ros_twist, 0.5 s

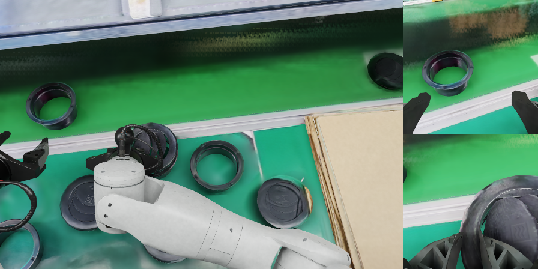R 462 114 82, 66 6 -75, -9 -98 -16, 18. L 462 296 186, 78 -22 -59, -29 -96 -3, 82. Camera 102 -4 841, 44 -6 -90, -14 -99 0

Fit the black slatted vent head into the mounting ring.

right_twist: {linear: {x: 0.000, y: 0.000, z: -0.011}, angular: {x: 0.00, y: 0.00, z: 0.00}}
right_gripper: {position: 0.000}
left_twist: {linear: {x: 0.000, y: 0.000, z: 0.000}, angular: {x: 0.00, y: 0.00, z: 0.00}}
left_gripper: {position: 0.082}
